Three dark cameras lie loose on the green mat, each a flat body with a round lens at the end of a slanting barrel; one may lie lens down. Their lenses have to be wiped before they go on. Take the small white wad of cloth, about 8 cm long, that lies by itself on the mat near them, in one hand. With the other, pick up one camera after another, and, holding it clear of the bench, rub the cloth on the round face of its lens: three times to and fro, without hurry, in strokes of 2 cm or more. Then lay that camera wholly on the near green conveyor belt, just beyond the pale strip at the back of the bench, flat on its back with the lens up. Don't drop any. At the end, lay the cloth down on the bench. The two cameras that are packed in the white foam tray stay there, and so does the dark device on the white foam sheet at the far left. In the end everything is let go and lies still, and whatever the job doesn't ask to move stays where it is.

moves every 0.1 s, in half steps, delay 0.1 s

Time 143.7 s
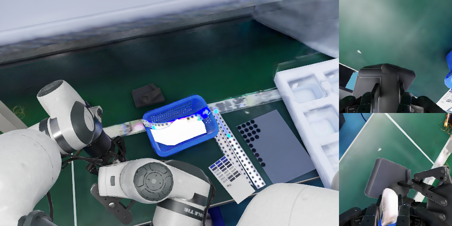C563 R467713309472592527430461560027e582599254 L460727316533590470566500575037e446588245

R525502522 L496500499
R517502514
R506502500
R500502494
R490506484
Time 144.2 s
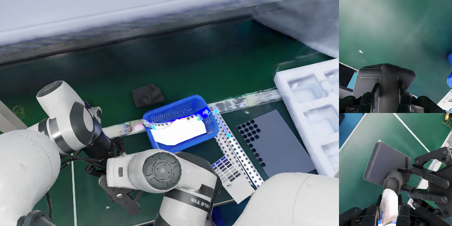C563 R470713313472592527430461560027e584598256 L459727315533589470567501575037e446588245

R483508480
R484508483
R488504484 L507498504
R489500480 L510496503
R489500480 L508496502
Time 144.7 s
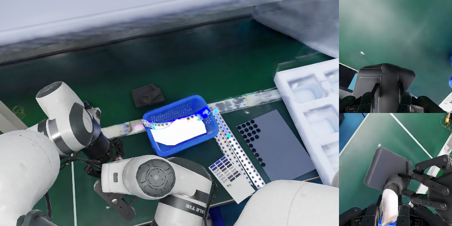C563 R468714310472592528430461560027e582599254 L458727315532590470567501574037e446588245

R491500483 L506496502
R493500488
R494500486
R494502486
R495502488
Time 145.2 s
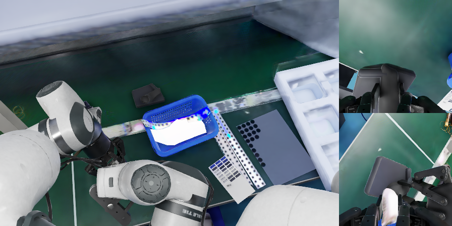C563 R466713307472592528430461560027e582600253 L459727315533590470566501575037e446588245

R499502491
R501502496
R501500496
R500500500
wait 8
R520496496495500494490
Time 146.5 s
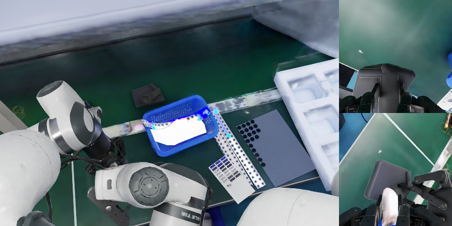C563 R465713306472592527430461560027e582600253 L459727315533589470566501575037e446588245

R541490490490500491490
R555510492487500488490
R549532496488498490490
R541552504491498489490 L495514524502504499490
R535554500489500488490 L490526547504508499490
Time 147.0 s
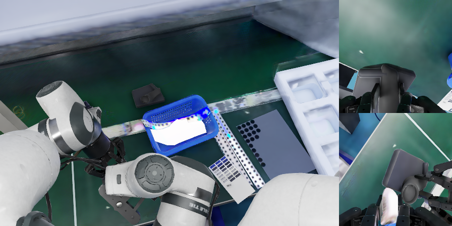C563 R475717305480596520427472563027e584597258 L459727316533590470567500574037e447588246

R531556501489500488490 L488532559511520499490
R527556502488498490490 L492526552515530498490
R521558500488498490490 L497522545515532498490
R517558499488500490490 L492522548515534498490
R509556499488500490490 L490526551515534500490
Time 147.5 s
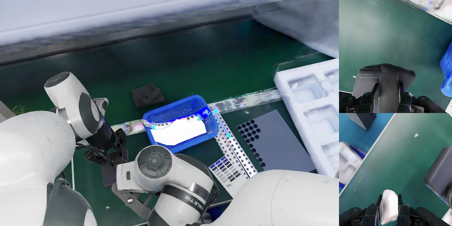C563 R484733306491599510425487565027e578600260 L456733328527592473582492556037e450592256

R507556498490500491490 L493522550515534500490
R502550501490500493490 L492520546513534500490
R500546500490498493490 L492520548513534500490
R498542499493498496490 L493520550512536502490
R498538499 L495520551512536502490
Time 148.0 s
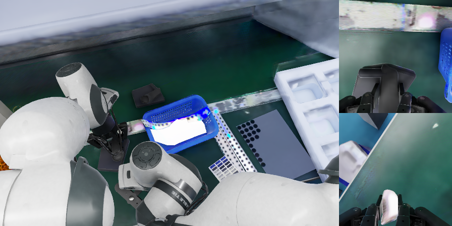C563 R486747306500600500424500566027e568607261 L454738341519596478596487525037e454596265

R499532498 L495518551510534501490
R497528497 L492518552510534501490
R497522503 L492516552510536503490
R495518503 L497516551510536503490
R496514501e490512491 L495516551508536502490
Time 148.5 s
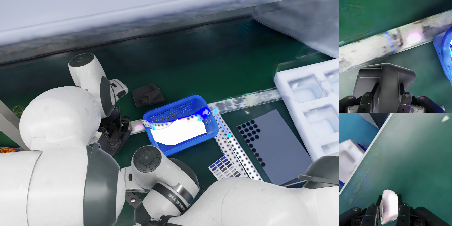C563 R487755306501600500424500565027e563612260 L453742354510598482599488490037e456601273

R494510498e493510489 L495514551508536502490
R496504499 L496512553507536504490
R496496501 L499512552507536504490
R498496501 L497514551505536504490
R498496501 L496516553505536504490
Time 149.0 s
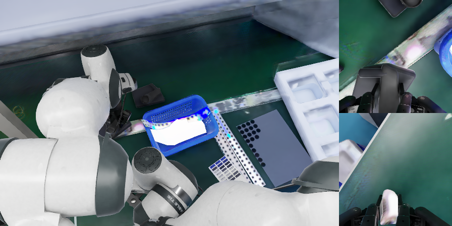C563 R486758306500600500424500565027e562614259 L452744367502599487590492456037e458607280

R498496501 L496516553505536506490
R498496501 L499516552505536506490
L497518549505536506490
L497520551503536505490
L497526549501524502490e490538533
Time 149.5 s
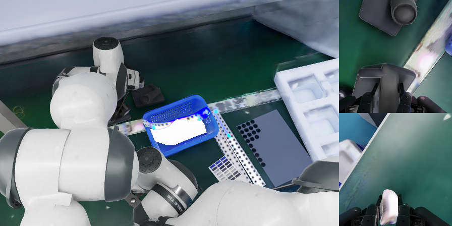C563 R486757306500600500424500565027e562614259 L450748380493599491569499428037e459614287

L500526546499510502490e490538533
L497522537500506500490
L502510521
L505514510
L501520509
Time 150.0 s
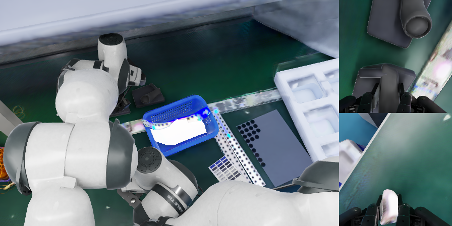C563 R486757306500600500424500565027e562614259 L450752389491599493563500422037e458622293

L502524513
L505520512
L503514509
L501514509
L503518509
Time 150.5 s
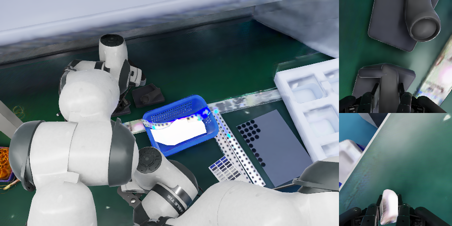C563 R486757306500600500424500565027e562614259 L449756391491599492563500422037e458625295

L506516508
L505508506
L503504503
L502504501
L504504501
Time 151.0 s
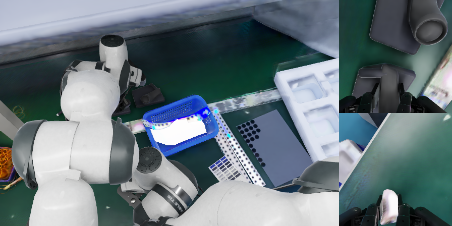C563 R486757306500600500424500565027e562614259 L449758392491599492563500422037e457627296

hold
hold
hold
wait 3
R500500500500500500537 L500500500500500500519
R500500500500500500537 L500500500500500500519
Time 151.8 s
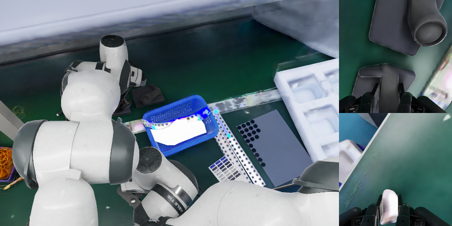C563 R486757306500600500424500565027e562614259 L450758392491599492563500422037e457627296

R500500500500500500537 L500500500500500500519
R500500500500500500529 L498500499499500502512
R500500500500500500520
R500500500500500500511
hold
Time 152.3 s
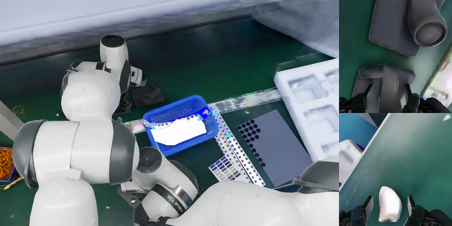C563 R486757306500600500424500565062e562613259 L450758392491599493562500422056e458627296

hold
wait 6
R500472500 L501478498
R500442500 L501458498
R501424496 L501442498
R503428497 L499448496
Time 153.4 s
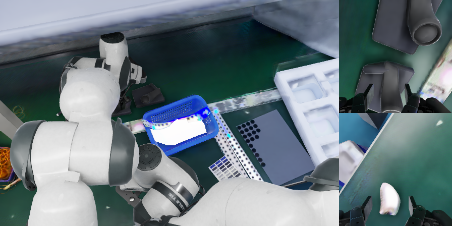C563 R486749306499600500424499565064e565610259 L450753392491599493562500422056e458625295

R504464501 L499476496
R502492501 L499496496
R501508502 L501504498
R498504501
hold
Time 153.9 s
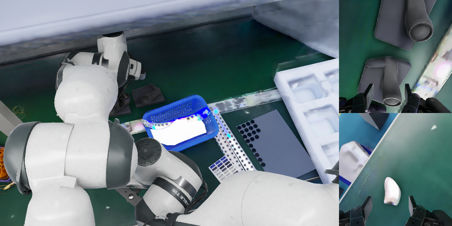C563 R486743306500600500424500565064e570606260 L450748392491599492562500422056e457622293

hold
hold
hold
hold
hold
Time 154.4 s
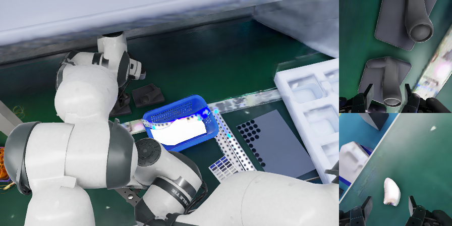C563 R486742305500600500424500565064e570606260 L450748392491599492562500422056e457622293

hold
hold
hold
hold
hold
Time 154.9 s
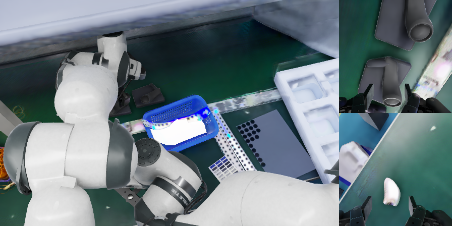C563 R486743305500600500424500565064e570606260 L450748392491599492562500422056e457622293

hold
hold
hold
hold
hold
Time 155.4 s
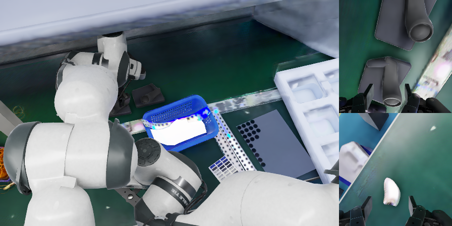C563 R486743305500600500424500565064e570606260 L450748392491599492562500422056e457622293

done
